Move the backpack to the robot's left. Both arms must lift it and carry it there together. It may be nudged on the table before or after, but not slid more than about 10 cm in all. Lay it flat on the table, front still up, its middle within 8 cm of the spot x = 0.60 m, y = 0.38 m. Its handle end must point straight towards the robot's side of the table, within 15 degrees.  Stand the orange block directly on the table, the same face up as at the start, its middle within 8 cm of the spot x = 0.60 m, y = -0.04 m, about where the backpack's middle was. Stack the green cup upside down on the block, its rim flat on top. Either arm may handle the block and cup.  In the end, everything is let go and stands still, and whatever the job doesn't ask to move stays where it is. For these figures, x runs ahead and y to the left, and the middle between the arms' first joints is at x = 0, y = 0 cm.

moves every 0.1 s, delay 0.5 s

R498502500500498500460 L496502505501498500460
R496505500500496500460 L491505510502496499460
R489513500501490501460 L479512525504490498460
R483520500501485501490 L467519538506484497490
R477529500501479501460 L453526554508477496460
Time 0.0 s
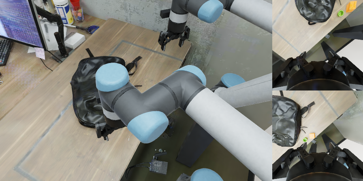C553 R545657430499600500594501534085 L488659319500600497594501534085

R471536499501475501460 L443532565510472495460
R468541499501472501460 L436536574511468495460
R466543498501470502460 L431539578512466494460
R465545498501468502467 L429541581512466494460
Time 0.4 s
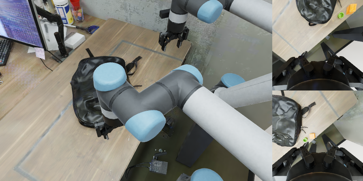C553 R544658431498600501593501537065 L486660322501600498593500537068

R465545498501468502481 L428542582512465494473
R465546498501468502494 L427542582513465494487
R465546498501468501495 L427542582513465494494
R465546498501468501500 L427542582513465494500
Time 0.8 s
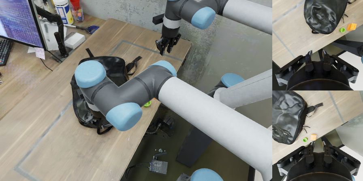C553 R537665431496600502584502554027 L473667336504600507583493556033

R465546497501467501500 L427542582513465494500
R465546497501467501500 L427542582513465493500
R465546497501467502499 L427542582513465493500
R465546497501468502499 L428542582513465493499
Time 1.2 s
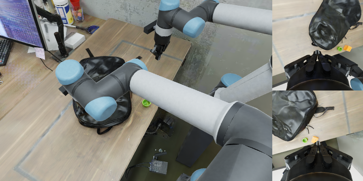C553 R529674431494600502567502574002 L456676356505598518563483576001

R465546497501468502499 L428542582513465493499
R465546497501468502499 L428543582513465494499
R466546497501468501499 L427543581512465494499
R468543497501470501499 L432540576512467494499
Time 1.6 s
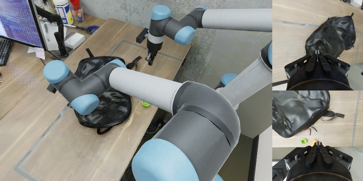C553 R520684431492600502545502589002 L438685376502595530537471588001

R471540497501472501499 L437538571511470494499
R476532498501478501499 L451531556509476495499
R482525498501483501499 L463525543507482496499
R488517498500489500499 L477517528504488498499
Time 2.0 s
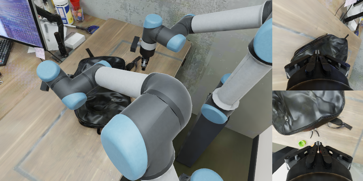C553 R511695432489599501519501598002 L420695396496592540509460591001

R493510498500493500499 L487512517502493498499
R496506498500496500499 L494508509501496499499
R498504499 L497505505
R499503499 L499504502
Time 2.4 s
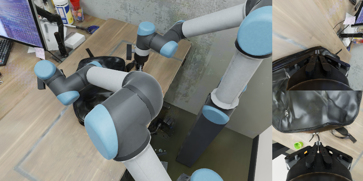C553 R504704431488599499497500600002 L405703413489588547484452586001

R500502499 L500504501
R500502498 L501503501
R500501498 L501503500
R501501499
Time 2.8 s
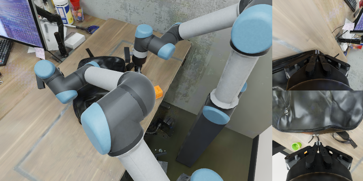C553 R502706431488599499489500599002 L400706418487587548477450583001

hold
hold
hold
R498505500 L503504500
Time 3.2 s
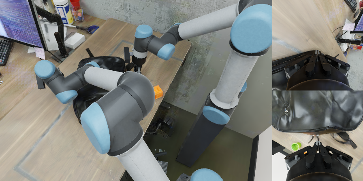C553 R501707431488599499489500599002 L400706418487586548476450583001

R495508501 L505508500
R494520501 L505520500
R495530501 L504530500
R496543501 L503540500
R498554501 L502546500
R499554500 L501541500
R500552500 L501534500
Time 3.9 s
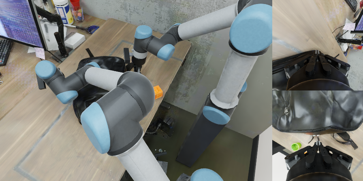C553 R501708431488599499488500599002 L401707418487586548476450583001

R501541500 L502524499
R501531500 L502515499
R501521500 L506510500
R500515500 L509508500
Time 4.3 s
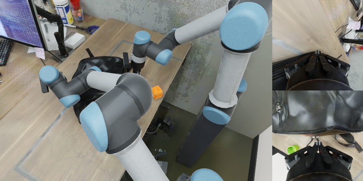C553 R500717431488599499488500599002 L401715419487586548477450583001

R500511500 L512506501
R500508500 L514505501
R500506500 L513503501
R500504500 L512500501
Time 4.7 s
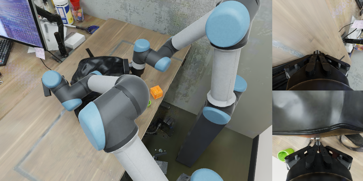C553 R500727431488599499488500599002 L402722419487586548477450583001

R500503500 L511498501
L510497501
L510496501
L509496501
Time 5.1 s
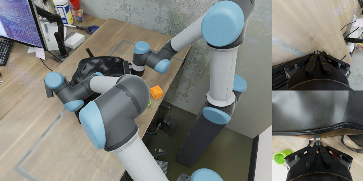C553 R500730431488599499488500599002 L404724419487587548476450583001

L507496501
L505496501
L504496502
L504496502
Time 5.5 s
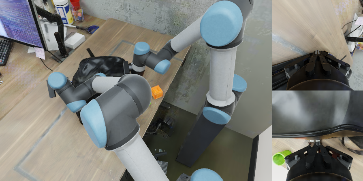C553 R500731431488599499488500599002 L407725419487587548476450583001

L504496502
L504496502
L504496503
L504496503
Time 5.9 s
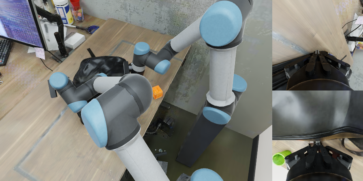C553 R500731431488599499489500599002 L408725419486587548476450583001

L504496503
L504496503
L504496503
L504496503
L504496503
L504496503
L504496503
L505496503
L506496503
L507496503
L509496503
L508497504
L508497504
L508497505
L508497505
L508497505
L508497505
L508497505
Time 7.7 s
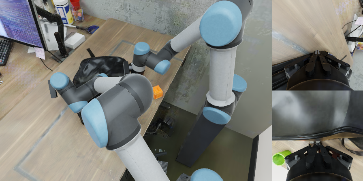C553 R500731431488599499489500599002 L408725418485587548476450583001

L508497506
L508497506
L508497506
L508497506
L508497506
L508497506
R500499500 L509496506
R500498500 L510495506
R500491500 L510489506
R500484500 L510482506
R499471499 L509470505
R496458500 L507459503
R492445498500498501499 L503447495500499499499
R488435496500496502499 L500437489500498499499
R482432491501494502499 L496434476501495499499
R478431487501492502499 L492434465501493500499
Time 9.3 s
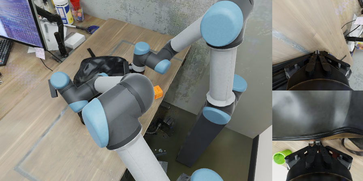C553 R501731431489599498489500599002 L409723418485587548476450583001

R471438480501489503499 L488442449501490500499
R466446475501486503499 L485451436501488500499
R460459469501484503499 L483465423500485499499
R456469464501482503499 L481476413500483499499
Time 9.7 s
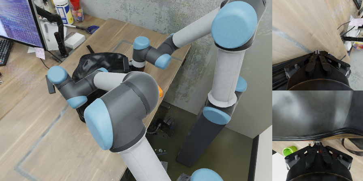C553 R501721430490600498488501599002 L409713417485587547475451583001

R452478461500481503499 L481485407500482499499
R450485459500480502499 L481491404501482499499
R448489457500480502499 L482494404501481500499
R447492456500480502499 L483495404501481500499
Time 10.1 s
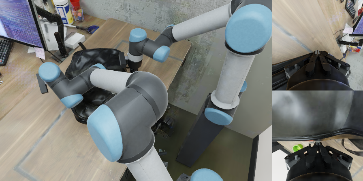C553 R496708426491600497480501598002 L405699406481587546469450581001

R446493455500480502499 L485496404501481500499
R445493454500480502499 L486496404501481500499
R444493452499480502499 L487496405501481499499
R444493451499480502499 L488496405501481499499
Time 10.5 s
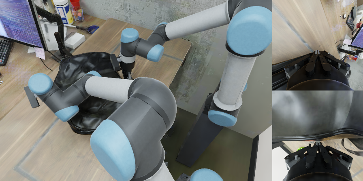C553 R486704417491599496465501594002 L400695384475587543457450575001

R443494450499480502499 L489497406501481499499
R442494449499479502499 L490497407501481500499
R442494448499479502499 L491497408501481500499
R441494447499479502499 L492497409501481500499
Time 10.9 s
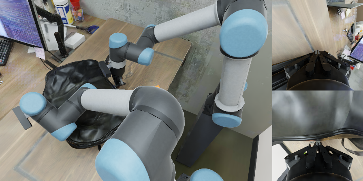C553 R475703407492599495451500587002 L395695360468587538445450567001

R440494445499480502499 L493497410501481500499
R440494444499480502499 L494497411501481500499
R440494443499480502499 L495496413501482500499
R440494442499480502499 L495496414501482500499
